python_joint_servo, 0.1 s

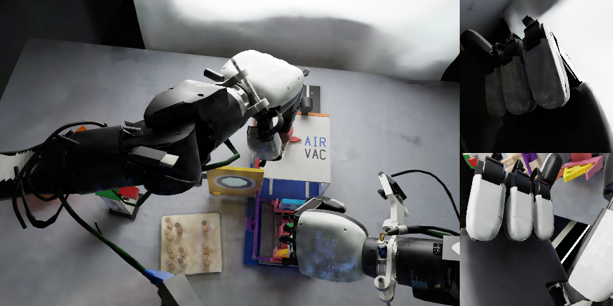R joints -34 -48 44 -91 33 -38, 334 -94 112, -2 -2 -100, 6 -100 2, 45, tips 46 106 69, 49 36 75, 28 75 5, 41 72 -10, 52 72 -28. L joints 0 -67 44 -121 -47 166, 421 2 224, -14 -71 -69, 98 -18 -1, 15, tips 36 -91 71, 37 -50 73, 22 -73 10, 36 -72 -4, 50 -71 -18. Camera 163 20 731, 40 9 -91, 21 -98 0
right.servo_j([-0.588, -0.833, 0.769, -1.591, 0.583, -0.667])
right.gripper.move(0.045)
right.move_thumb(0.046, 0.106, 0.069)
right.move_index(0.049, 0.036, 0.075)
right.move_middle(0.028, 0.075, 0.005)
right.move_ring(0.041, 0.072, -0.010)
right.move_little(0.052, 0.072, -0.028)
left.servo_j([-0.005, -1.171, 0.777, -2.119, -0.813, 2.893])
left.gripper.move(0.015)
left.move_thumb(0.036, -0.091, 0.071)
left.move_index(0.037, -0.050, 0.073)
left.move_middle(0.022, -0.073, 0.010)
left.move_ring(0.036, -0.072, -0.004)
left.move_little(0.050, -0.071, -0.018)

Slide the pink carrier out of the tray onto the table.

right.servo_j([-0.591, -0.970, 0.780, -1.590, 0.494, -0.669])
right.gripper.move(0.050)
right.move_thumb(0.046, 0.105, 0.069)
left.servo_j([-0.004, -0.984, 0.783, -2.156, -0.716, 2.919])
left.gripper.move(0.000)
